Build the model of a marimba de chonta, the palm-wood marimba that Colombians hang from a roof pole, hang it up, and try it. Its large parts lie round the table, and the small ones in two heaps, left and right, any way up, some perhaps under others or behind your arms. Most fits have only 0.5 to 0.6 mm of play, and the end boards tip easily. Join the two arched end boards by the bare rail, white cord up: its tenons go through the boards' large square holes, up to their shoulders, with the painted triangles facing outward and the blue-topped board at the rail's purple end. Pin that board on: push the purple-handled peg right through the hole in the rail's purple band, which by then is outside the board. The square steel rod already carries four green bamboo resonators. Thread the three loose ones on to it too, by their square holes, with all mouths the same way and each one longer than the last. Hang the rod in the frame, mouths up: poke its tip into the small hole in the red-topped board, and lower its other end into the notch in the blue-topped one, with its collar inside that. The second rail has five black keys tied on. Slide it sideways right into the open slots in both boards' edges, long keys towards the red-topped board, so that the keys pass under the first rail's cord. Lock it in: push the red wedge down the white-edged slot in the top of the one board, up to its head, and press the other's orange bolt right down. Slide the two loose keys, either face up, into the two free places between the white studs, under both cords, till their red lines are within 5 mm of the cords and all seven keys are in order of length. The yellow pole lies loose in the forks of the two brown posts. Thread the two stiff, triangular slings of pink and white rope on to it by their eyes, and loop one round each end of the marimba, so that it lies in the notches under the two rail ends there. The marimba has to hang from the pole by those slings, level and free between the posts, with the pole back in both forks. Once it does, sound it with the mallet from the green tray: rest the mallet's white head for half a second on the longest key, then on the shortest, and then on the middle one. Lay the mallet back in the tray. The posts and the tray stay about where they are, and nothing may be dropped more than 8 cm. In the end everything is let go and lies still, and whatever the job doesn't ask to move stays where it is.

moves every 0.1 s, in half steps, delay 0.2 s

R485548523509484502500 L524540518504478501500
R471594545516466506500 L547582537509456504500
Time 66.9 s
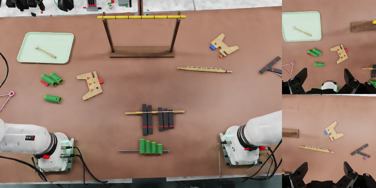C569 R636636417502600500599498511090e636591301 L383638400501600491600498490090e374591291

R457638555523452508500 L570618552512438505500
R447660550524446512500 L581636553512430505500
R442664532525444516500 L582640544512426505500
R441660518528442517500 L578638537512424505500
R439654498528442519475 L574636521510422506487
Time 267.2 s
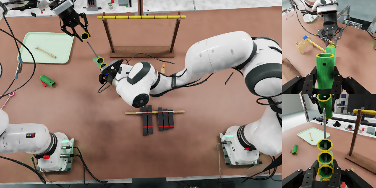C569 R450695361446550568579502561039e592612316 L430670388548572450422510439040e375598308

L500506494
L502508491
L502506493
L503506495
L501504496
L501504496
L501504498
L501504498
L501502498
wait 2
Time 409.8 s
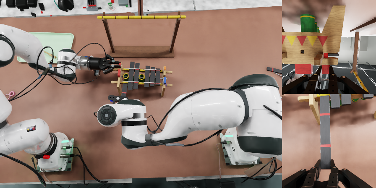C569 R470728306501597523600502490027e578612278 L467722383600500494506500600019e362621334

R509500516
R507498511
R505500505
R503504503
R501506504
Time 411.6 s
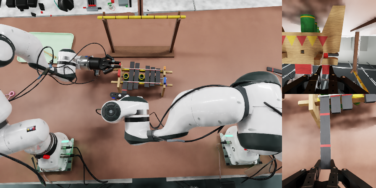C569 R470730310498597524600504492027e579611279 L467722383600500493507500600019e362621334

R502502508
R501500504
hold
hold
hold
hold
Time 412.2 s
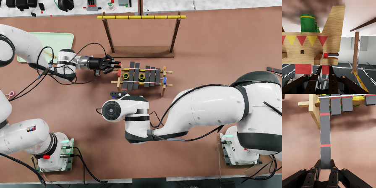C569 R471730311499597524600503493027e579611280 L467722383600500493507500600019e362621334

R499500513
R502502529
R501502541502502499490
R501502549
R500504552
R498506554502502501490
R499508556
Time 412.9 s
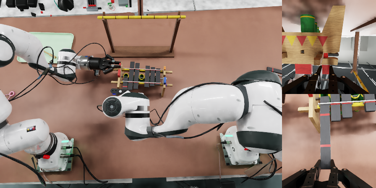C569 R472729317499597526600503493027e579611281 L467722383600500493507500600019e362621334

R498508554
R496508540
R497508534
R496508532
R496508532
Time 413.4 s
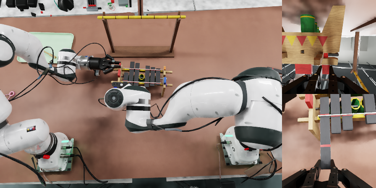C569 R473729325498596526600504493027e579611283 L467722383600500493507500600019e362621334

R496508532
R496508530
R496508530
R494508524
R493508519
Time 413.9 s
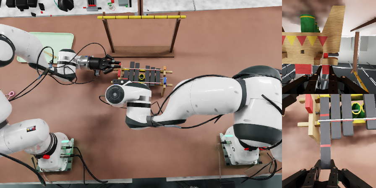C569 R473729329498596527600504494027e579611284 L467722383600500493507500600019e362621334

R494506516
R493504514498504499490
R493502514496504499490
R493500514494504500490
R494500516494504500490
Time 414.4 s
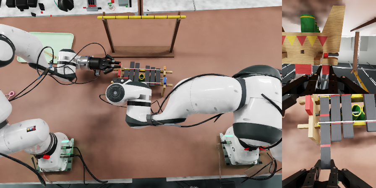C569 R473729330498596527600504494027e579612285 L467722383600500493507500600019e362621334

R494502516494504500490
R493502512494506500490
R492502510494506500490
R492502508494506500490
R492502508494506500490
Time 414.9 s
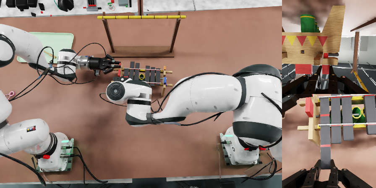C569 R473729331498596527600504495027e579612285 L467722383600500493507500600019e362621334

R492502508494506500490
R494504508496504499490
R495504505
R496504501
R497502497
R498502494
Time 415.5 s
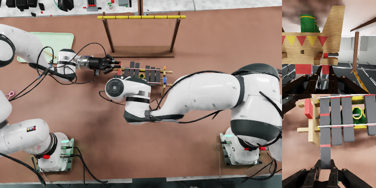C569 R472729333498597525600504492027e578612286 L467722383600500493507500600019e362621334

R500502492
R500500492
R500500492
R500500492
R500500494
R500500494
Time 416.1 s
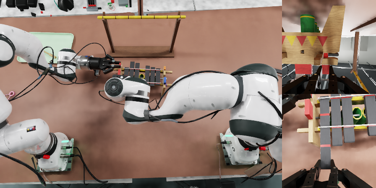C569 R472729333499597525600503492027e578613287 L467722383600500493507500600019e362621334

R500500494
R501500496
hold
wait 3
R502500499500500500514
R502500499500500500508
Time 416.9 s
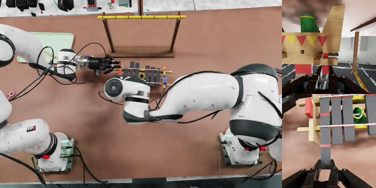C569 R472729332499597524600503493027e578613287 L467722383600500493507500600019e362621334

R502500499500500500508
hold
hold
R503500503
R503500503
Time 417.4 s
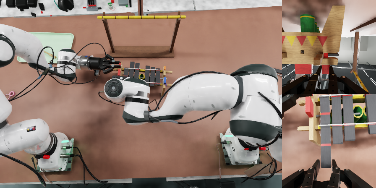C569 R472729332499597524600503493035e578613286 L467722383600500493507500600019e362621334

R503498503
R501498504
R501498504
R501498504
hold
R499498482
R497500459
R497508443496502499500
R496516433493502496500
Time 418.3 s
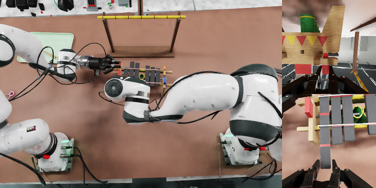C569 R472730331499597524600503493035e577613286 L467722383600500493507500600019e362621334

R499512451493504496500
R501508473495506497500
R501506489498506499465
R501504496499506498465
R501504496499506498465
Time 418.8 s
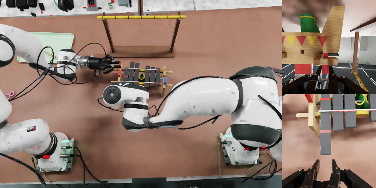C569 R471731323499598521600502495035e577613284 L467722383600500493507500600019e362621334

R501504496499506498480
R499504496499504498495
R497502497
R496502499
R494500502
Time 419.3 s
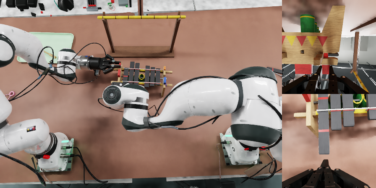C569 R472731322501598521600501493000e577613284 L467722383600500493507500600019e362621334

R493500504
R493500506
R495500503
R497502503
R499502513
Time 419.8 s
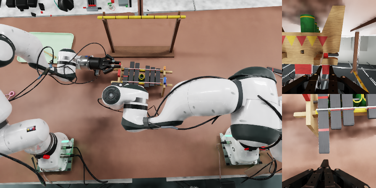C569 R472731322501598521600501492000e577613284 L467722383600500493507500600019e362621334

R500500525
R503498534
R503498541
R503498541
R502498539
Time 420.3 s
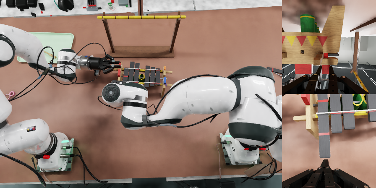C569 R472732327501598521599501490000e576614286 L467722383600500493507500600019e362621334

R502500537
R501500535
R501500527
R502500522
R501498518
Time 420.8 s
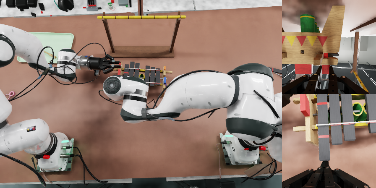C569 R472732334501598521599501490000e576615288 L467722383600500493507500600019e362621334

R500498516
R500498516
R500498516
R500498516
R500500516
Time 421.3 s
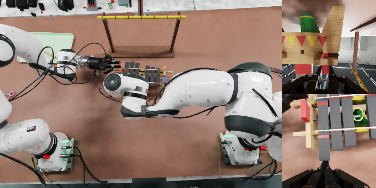C569 R473732337501598521599501490000e576615290 L467722383600500493507500600019e362621334

R501500510
R502500506
hold
hold
hold
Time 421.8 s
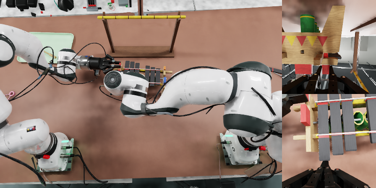C569 R473732339501598521599501490000e576616290 L467722383600500493507500600019e362621334

R501498502
R502498506
R500498508
R501498510
R500498506
R501500504
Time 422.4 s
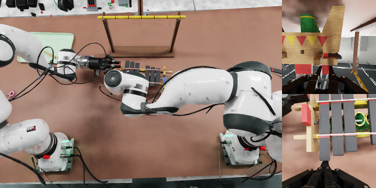C569 R473732339501598521600501492000e576616290 L467722383600500493507500600019e362621334

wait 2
R499486482
R497474459
R520444453502506499540
R547414452502512499540
R602414481504524501540
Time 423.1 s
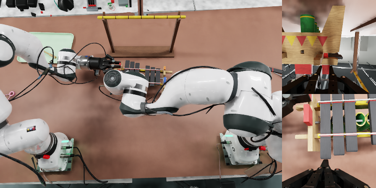C569 R472730337501598521600500493000e578614290 L467722383600500493507500600019e362621334

R653426506506532500540
R691444525508538498533
R709456530510538497520
R709460528510538499508
R703462524511538501500
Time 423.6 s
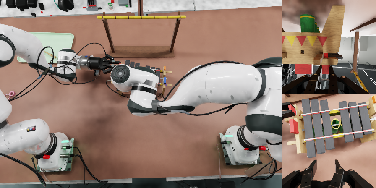C569 R491718340506598521597499475056e590603287 L467722383600500493507500600019e362621334

R698466521511536501500
R694468522513536503500
R693474522513536501500
R693478522511536501500
R693482522511536501500
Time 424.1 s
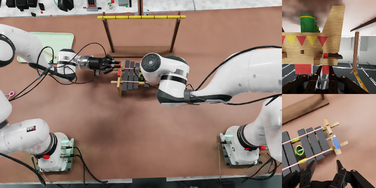C569 R525712349514596523588498452057e612592287 L467722383600500493507500600019e362621334

R693484524511536501500
R691488525511536501500
R689490523510536499500
R686492522510536499500e629498457
R684492523512534499500e618502447
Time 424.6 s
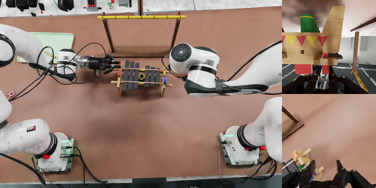C569 R559710357523595521574497433057e632588286 L467722383600500493507500600019e362621334

R683494525514534498500
R680494524514534498500
R678494522514536498500
R674496523514536498500
R674498523514536496500
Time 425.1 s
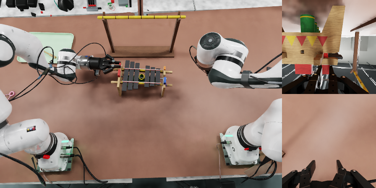C569 R593710365530594516556497417057e647588281 L467722383600500493507500600019e362621334

R672502524514534496500
R668504525513534494500
R666504525513534494500e520506459
R664508526511534493500e505502472
R662514531511534493500
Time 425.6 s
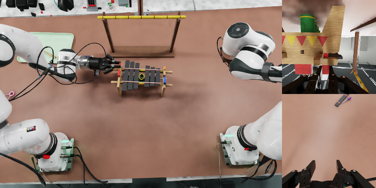C569 R627710373537592510534497406057e655589275 L467722383600500493507500600019e362621334

R659528536511532493500
R657540544510530491500
R655556551509530489500
R653566554507528486500
R652578556504528484500
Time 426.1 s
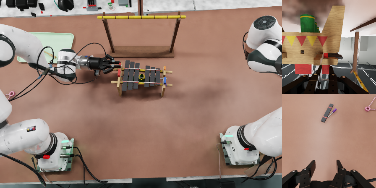C569 R659714378539592503509499400057e652589278 L467722383600500493507500600019e362621334

R652584556504528482500
R646586556502526485500
R638586552501526487500
R627582548499524488500
R620576544499522488500
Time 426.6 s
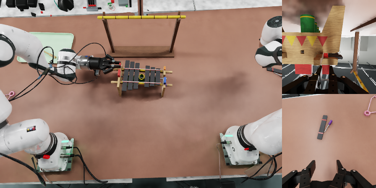C569 R688727385544590495488501401057e641591299 L467722383600500493507500600019e362621334

R602568541499518490500e474566627
R589562536500514494500e493562605
R570554531501512498500
R559544526503510497500
R534530520504506499500
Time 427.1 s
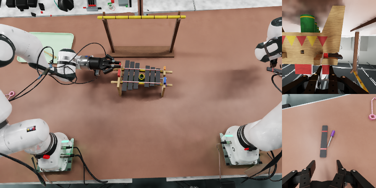C569 R709738391548587487474500404057e633601323 L467722383600500493507500600019e362621334

R510520514
R494512510
R489508507
R488506503
R490508501
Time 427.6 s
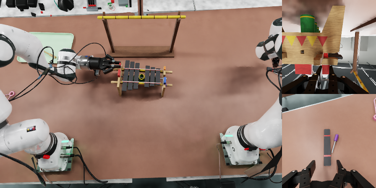C569 R715741393549586485470501404057e634606329 L467722383600500493507500600019e362621334

R490506501
R493506498
R495504495
R494504493
R494502493
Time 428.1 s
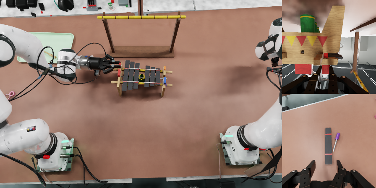C569 R714742395549586487471502404057e634606329 L467722383600500493507500600019e362621334

R495500495
R497498497
R498496499
R498496499
R498496499
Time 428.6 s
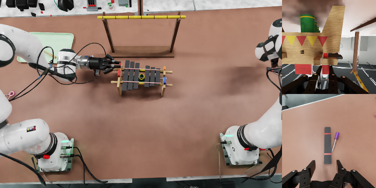C569 R714742394548587487471502404057e634606329 L467722383600500493507500600019e362621334

R498496499
R498496499
hold
hold
hold
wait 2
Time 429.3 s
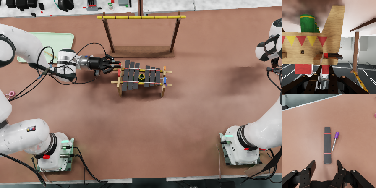C569 R714742394548587488471502404057e635606329 L467722383600500493507500600019e362621334

R510526497
R515546496496500499500
R520554497
R525562501
R528560505
R527556509
R526548514
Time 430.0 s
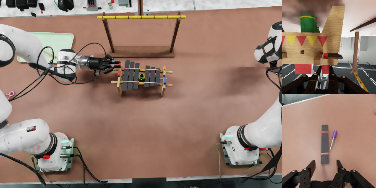C569 R714748391547587486471500404057e635608332 L467722383600500493507500600019e362621334

R525538516
R524534518
R523532517
R521528517
R521530515
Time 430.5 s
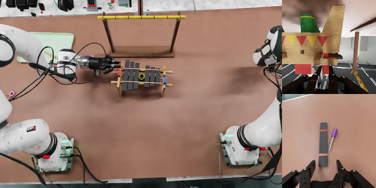C569 R716754391547587486471500404057e636612336 L467722383600500493507500600019e362621334

R521532515
R521530515
R518526514
R518520514
R516518514
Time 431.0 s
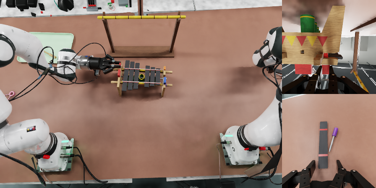C569 R717756391547587486471500404057e636613337 L467722383600500493507500600019e362621334

R516516514
R516516514
R514514513
R511512509498500499460
R506508507498500499460
